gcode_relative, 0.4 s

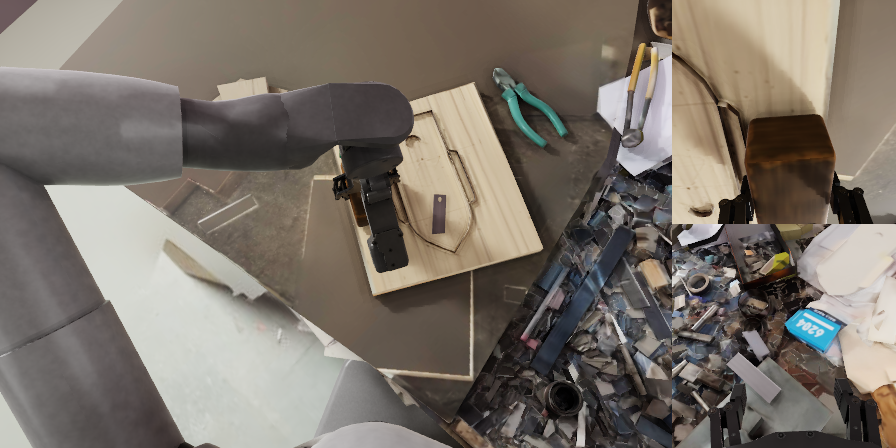R 360 -537 139, 71 40 -58, 48 -88 -2, 72. L 401 201 49, 17 13 -98, -60 80 1, 56. Camera 137 51 702, 28 24 -93, 38 -92 -13

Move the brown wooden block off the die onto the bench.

T2 G91 G1 X14.1 Y10.5 Z21.4 A0.1 B0.0 C-0.1 S43.4
